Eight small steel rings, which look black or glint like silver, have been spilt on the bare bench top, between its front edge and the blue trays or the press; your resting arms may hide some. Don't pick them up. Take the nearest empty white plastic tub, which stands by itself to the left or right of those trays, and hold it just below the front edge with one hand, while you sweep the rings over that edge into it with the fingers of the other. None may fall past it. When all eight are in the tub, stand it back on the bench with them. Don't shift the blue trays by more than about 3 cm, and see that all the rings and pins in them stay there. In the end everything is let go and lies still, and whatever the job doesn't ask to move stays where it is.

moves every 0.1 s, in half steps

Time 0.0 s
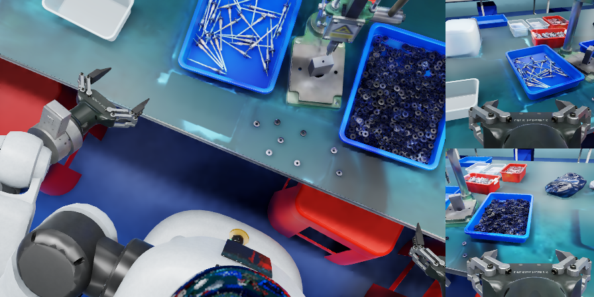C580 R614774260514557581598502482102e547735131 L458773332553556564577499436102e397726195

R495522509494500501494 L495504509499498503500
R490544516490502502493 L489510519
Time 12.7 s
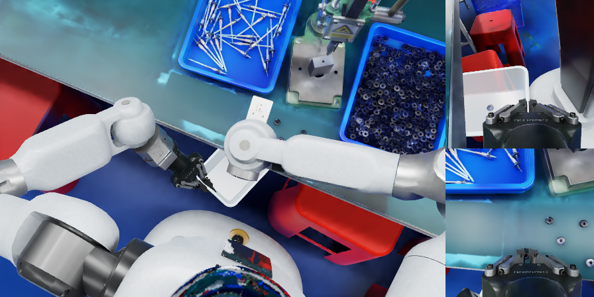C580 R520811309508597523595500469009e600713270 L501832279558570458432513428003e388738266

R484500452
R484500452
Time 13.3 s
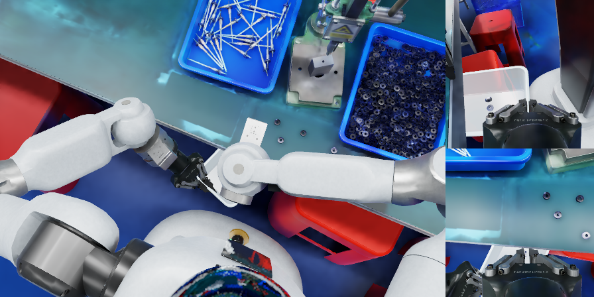C580 R520810301509597521594499467009e601712271 L501832279558570458432513428003e388738266

R578474605504518500500 L502500499
R575490598503518501500 L504500498
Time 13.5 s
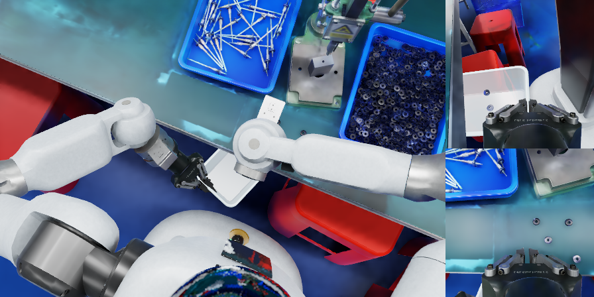C580 R527808311510597522592500461009e604709269 L501832279558570458432513428003e388739266

R573502589502518499500 L505500497
R569504591502516499500 L505500497
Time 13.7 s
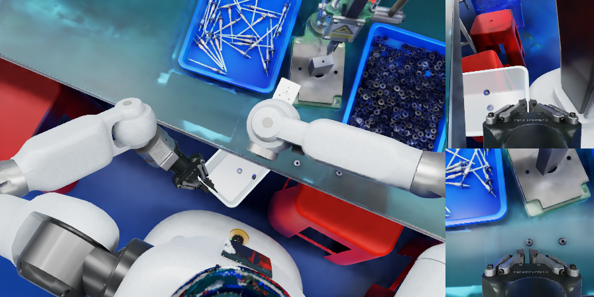C580 R534809319511597521590499456009e606708268 L502832278558570458432513428003e388739266

R541512554502510499500e505514491 L507500497
R517516523e501520493 L507500497
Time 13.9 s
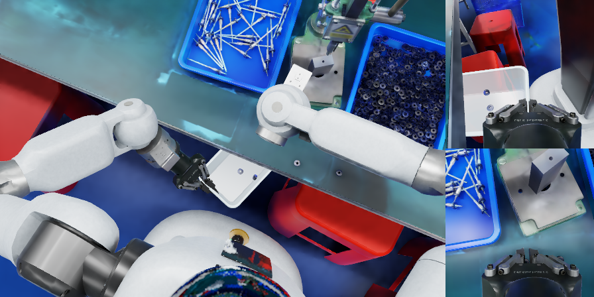C580 R538810324512597522588499453009e607709267 L503832278558570458432513428003e389739266

R489516481 L509500496
R484504470 L509500496
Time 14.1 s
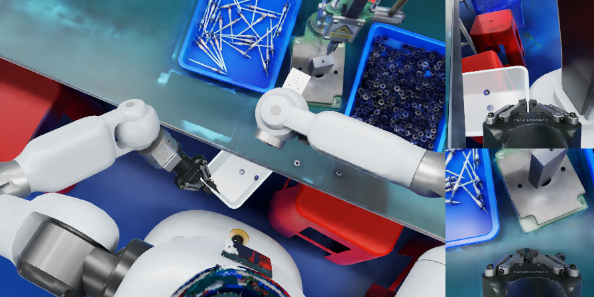C580 R537811323512597522588499453009e607711267 L503832278558570459432513428003e389740265

R476500458 L511500495
R475500456 L510500498
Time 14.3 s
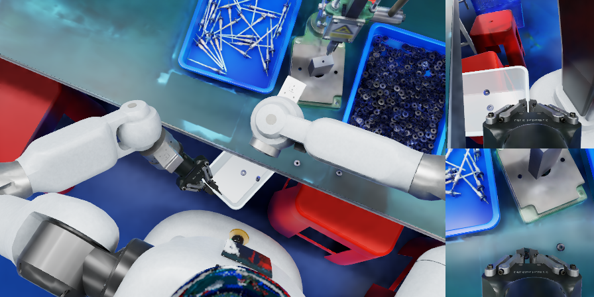C580 R535811319512597522588499453009e606711267 L504832277558570458432513428003e390740265

R474500455 L510500498
R474500455 L509500496
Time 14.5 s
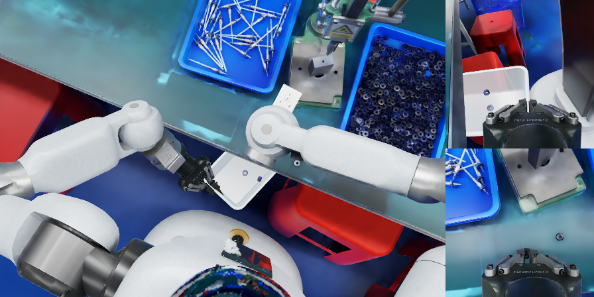C580 R533811314512597522588499453009e606712266 L505832277558570459432513428003e390741265

R474500455 L507498497
R474500455 L507498497
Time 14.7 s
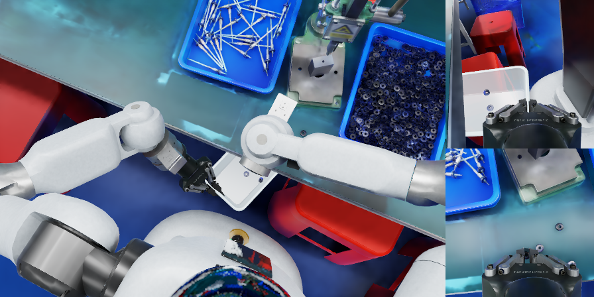C580 R531811310512597522588499453009e606713267 L506832277558570458432513428003e390741265

R474500455e492492511 L506500499
R474500455e489488514 L504500498
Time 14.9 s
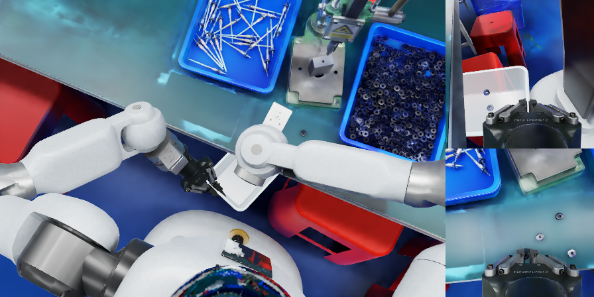C580 R528811306512597522588500452009e605712267 L507832276558570458432513428003e391742265

R477500456
R477500456
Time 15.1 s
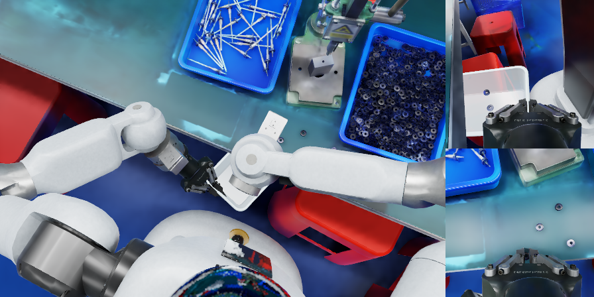C580 R526811302512597522588500453009e604712268 L507832276558570458432513428003e391742265

R476500454
R476500454
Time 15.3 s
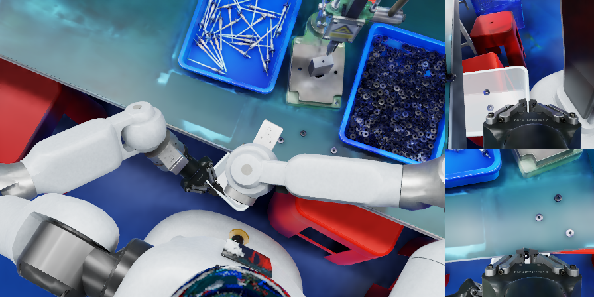C580 R524811297512597522588499453009e603713269 L507832276558570458432513428003e391742265

R486474476e493472514
R497448499e503452516
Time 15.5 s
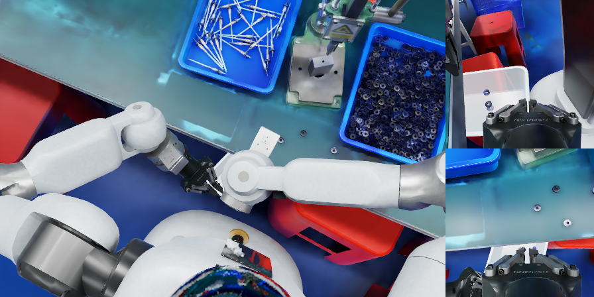C580 R523808294512597520588499453009e602711270 L507832276558570458432513428003e391742265

R501458517
R499486507
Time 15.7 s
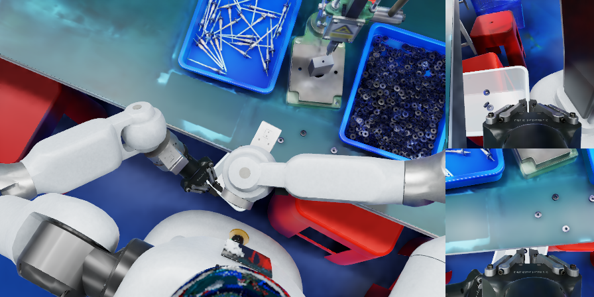C580 R523805296512597522588500453009e602708271 L507832276558570458432513428003e391742265

hold
hold
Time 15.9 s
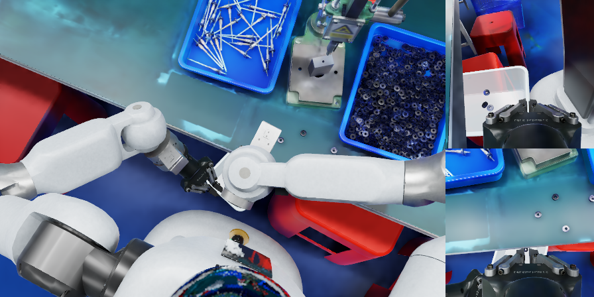C580 R523805296512597522588500453009e602708271 L507832276558570458432513428003e391742265

hold
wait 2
R536510538 L502500499
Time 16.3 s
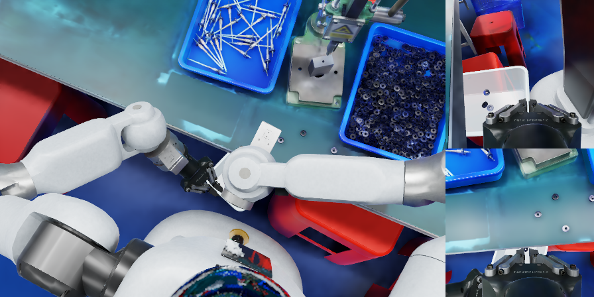C580 R524805297511597521589500454009e603707270 L507832276558570458432513428003e391742265

R572522574
R593520594 L505500497
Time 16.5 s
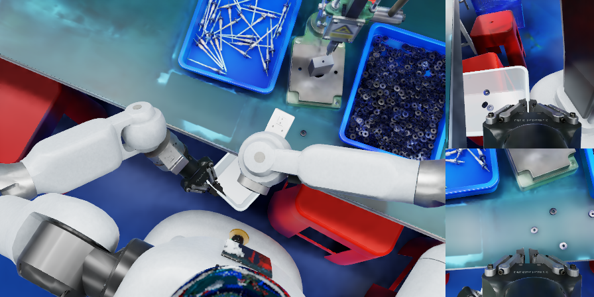C580 R531808304511597521589500455009e608706268 L507832276558570459432513428003e391742265

R586512588 L507500497
R550512554e521508479 L511500495
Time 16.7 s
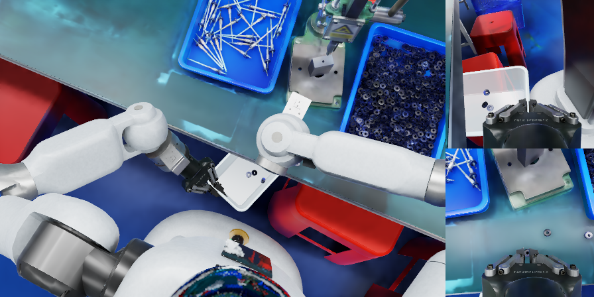C580 R539809312512597522589499454009e611705265 L508832276558570459432513428003e391743265

R521518521e506520489 L514500493
R490516483 L518498491
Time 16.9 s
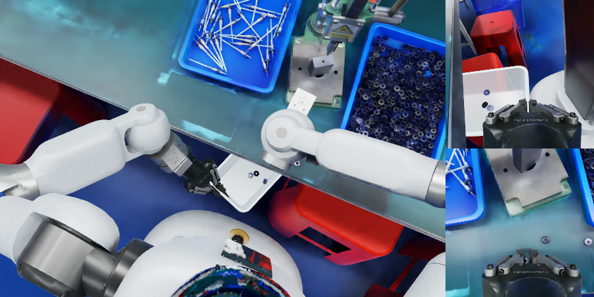C580 R540810313512597522588499453009e611707264 L509832275558571459432513428003e392743265

R484508470 L518498491
R476502458 L516498492
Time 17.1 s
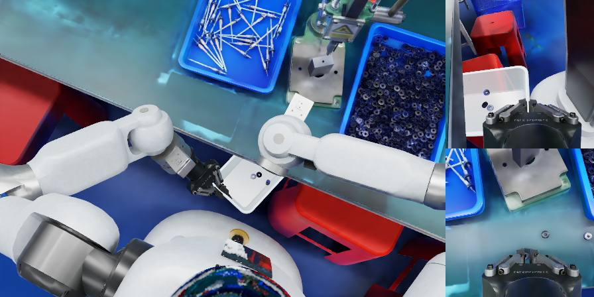C580 R538811310512597522588499453009e611707264 L511832275558570459432513428003e393744265

R474502455 L514498493
R473502453 L513498494
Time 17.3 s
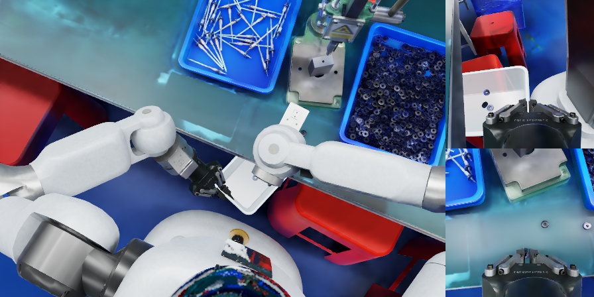C580 R536811306512597522588499453009e610708264 L512832274558570459432513428003e394745265

R473502453 L511498495
R473502453 L507500497
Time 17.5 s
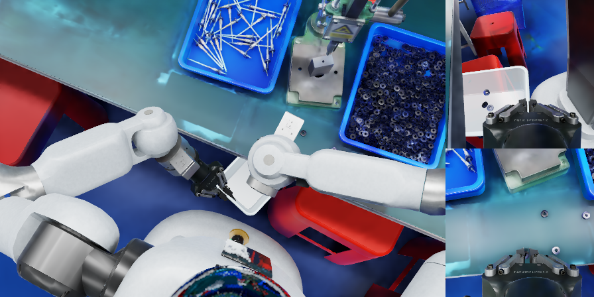C580 R534811301512597522588499453009e610709265 L513832274558570459432513428003e394745265

R474502455 L504500498
R476502454e486496513 L502500499
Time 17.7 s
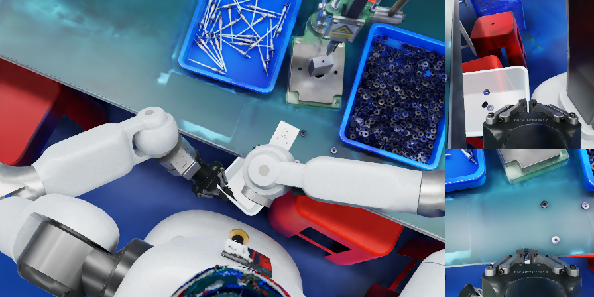C580 R532811297512597522588499453009e609710265 L513832274558570459432513428003e394746265

R475502452e483492517
R520486510500502500500
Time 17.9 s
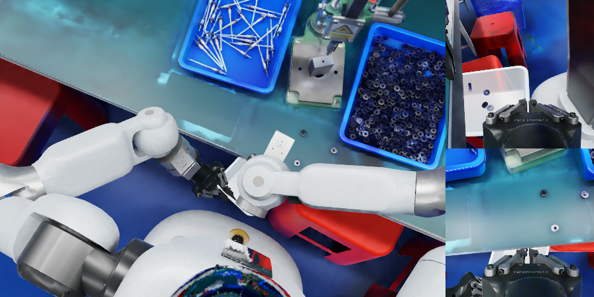C580 R530811293512597521588499453009e608708266 L513832274558570458432513428003e394746265

R564474565498506501500
R589476600502512499500 L502500499
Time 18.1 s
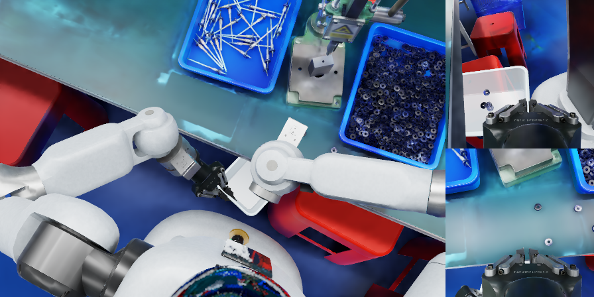C580 R537808300512597520587499451009e612705264 L513832274558570458432513428003e394746264

R584490595504512498500 L504500498
R580502586502510499500 L505500497
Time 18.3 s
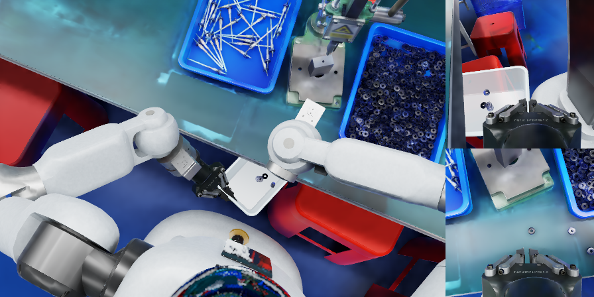C580 R545808309513597520586499449009e615703261 L514832273558570458432513428003e395746264

R579506584503510501500e524508471 L508498498
R551514553502508499500e512520479 L510498498
